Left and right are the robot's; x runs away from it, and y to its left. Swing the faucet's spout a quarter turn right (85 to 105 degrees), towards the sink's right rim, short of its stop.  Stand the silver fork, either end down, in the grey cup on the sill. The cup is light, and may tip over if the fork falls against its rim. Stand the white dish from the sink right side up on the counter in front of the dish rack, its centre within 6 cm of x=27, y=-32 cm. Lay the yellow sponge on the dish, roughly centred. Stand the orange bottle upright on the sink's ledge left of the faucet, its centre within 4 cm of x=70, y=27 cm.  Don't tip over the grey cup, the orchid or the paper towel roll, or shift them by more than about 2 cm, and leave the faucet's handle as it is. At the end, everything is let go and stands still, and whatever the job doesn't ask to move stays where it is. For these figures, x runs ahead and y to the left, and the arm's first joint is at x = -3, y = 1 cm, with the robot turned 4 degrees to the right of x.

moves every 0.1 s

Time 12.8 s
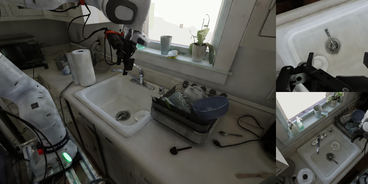C533 R477576410469594511458476587089e394503345

R500513507498497496460
R500526514496493492460
R500535518494491490460
R499541520492489488470
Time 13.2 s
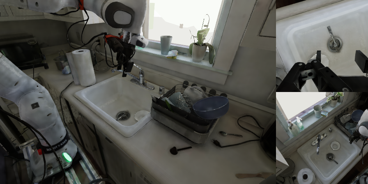C533 R477582414474596507452481586060e394503346

R500543520492489487480
R501540518492490487490
R501540518492490487500
R501540518492491486500
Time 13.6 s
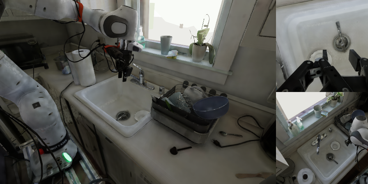C533 R477595421486599497440494580045e395503349

R502538518492492487500
R501539519492491486500
R502540520492491486500
R502538519493492487500
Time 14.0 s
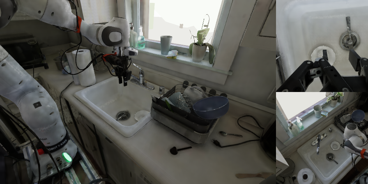C533 R477607427499599489433508573045e397503353

R502539519493491487500
R503540520493491487500
R503538520493491487500
R502540521493491487500
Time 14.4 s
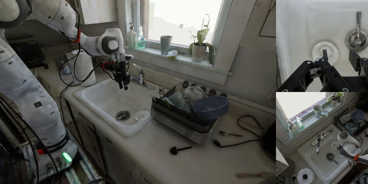C533 R477618433513598483427521565045e401503360

R502541523493491487500
R502539522494492487500
R502540523494492487500
R503541523494491488500
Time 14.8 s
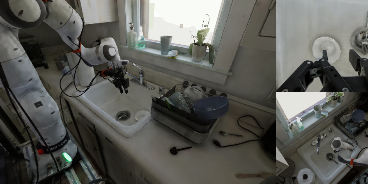C533 R477630439527594478425535556045e407504368

R503541523494491488500
R505543524494492489500
R508544526495492489500
R509545527495493489500
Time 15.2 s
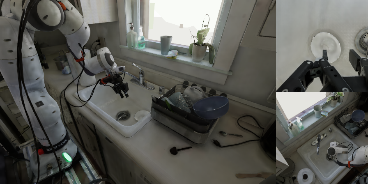C533 R477641443539589475424546546045e414507376

R512547526496494491500
R513548525497495492500
R516548523497495493500
R519548520498497494500
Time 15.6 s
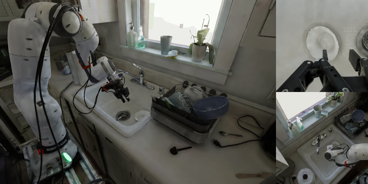C533 R479656449548584474425555538045e423515389

R522548517499498496500
R522545515500499497500
R519534512
R517529511
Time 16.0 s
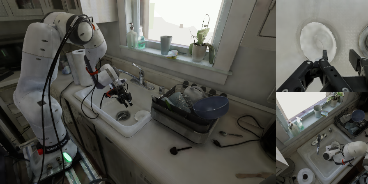C533 R484669451549583473426556536045e430522398

R515524511
R514521510
R512519509
R511517508
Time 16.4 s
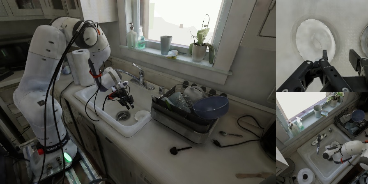C533 R487675452549583473426556536045e433527401

R509514507
R509512507
R508511507
R508510507
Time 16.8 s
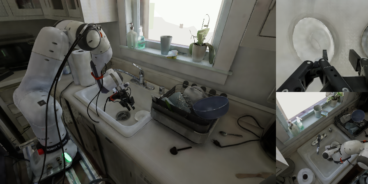C533 R488678453549583473426556536045e435530403

R508510506
R507507506
R506505505
R505503505
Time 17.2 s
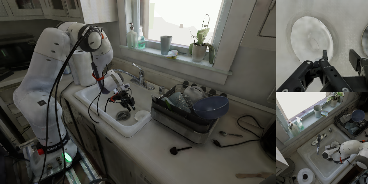C533 R489680453549583473426556536045e436531404

R504501505
R504501504
R504500504
R503501503
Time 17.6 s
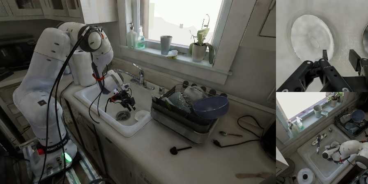C533 R489680454550582474426557537045e435531405

R502501502
hold
hold
hold
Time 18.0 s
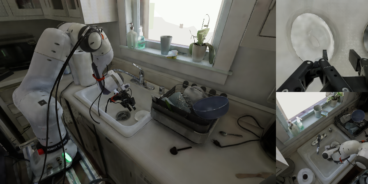C533 R490680454551582474427557537045e436532405

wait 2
R504506497
R508513495
R511518493
R511519494
R510518495
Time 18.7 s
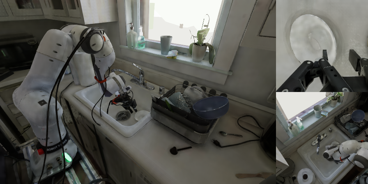C533 R493684452551582474427558537045e437534406

R506512498
R505509499
R505507499
R505507498
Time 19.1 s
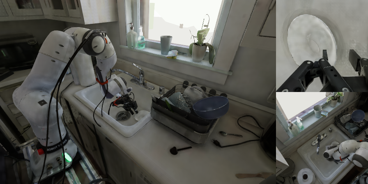C533 R494687451551582474427558536045e438536407

R506508497
R506509497
R505508498
R503506499
